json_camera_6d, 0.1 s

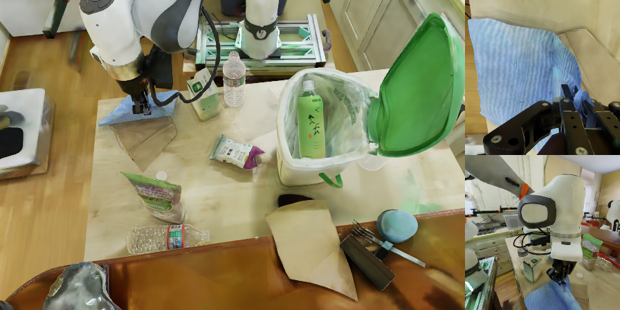R -242 -127 836, 0 45 89, 12 89 -45, 9. Camera 779, -1 -46 -89
{"arm": {"position": [-0.242, -0.127, 0.836], "rotation": [0.993, -0.105, 0.056, 0.119, 0.887, -0.445], "gripper": 0.009}}

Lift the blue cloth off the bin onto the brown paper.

{"arm": {"position": [-0.244, -0.102, 0.836], "rotation": [0.996, -0.082, 0.032, 0.087, 0.884, -0.459], "gripper": 0.000}}
